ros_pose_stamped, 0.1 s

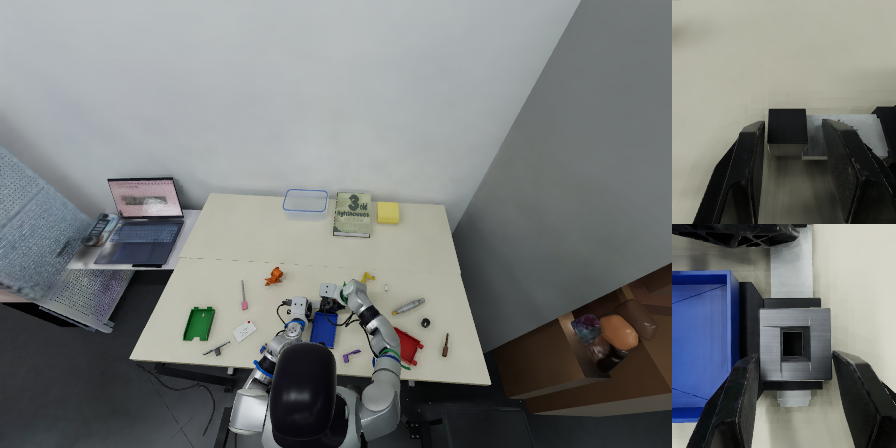R 351 -16 34, 6 50 -86, 99 -11 0, 38. L 356 82 24, 86 -9 -51, -11 -99 -1, 30. Camera -48 -63 1021, 62 3 -79, 2 -100 -2
right_pose: {position: {x: 0.3513, y: -0.0160, z: 0.0336}, orientation: {x: -0.720, y: -0.642, z: -0.195, w: 0.174}}
right_gripper: {position: 0.0381}
left_pose: {position: {x: 0.3559, y: 0.0818, z: 0.0240}, orientation: {x: 0.867, y: -0.050, z: 0.495, w: 0.023}}
left_gripper: {position: 0.0301}

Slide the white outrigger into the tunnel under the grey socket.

right_pose: {position: {x: 0.3514, y: -0.0160, z: 0.0336}, orientation: {x: -0.721, y: -0.642, z: -0.195, w: 0.174}}
right_gripper: {position: 0.0531}
left_pose: {position: {x: 0.3561, y: 0.0823, z: 0.0243}, orientation: {x: 0.866, y: -0.050, z: 0.497, w: 0.022}}
left_gripper: {position: 0.0385}
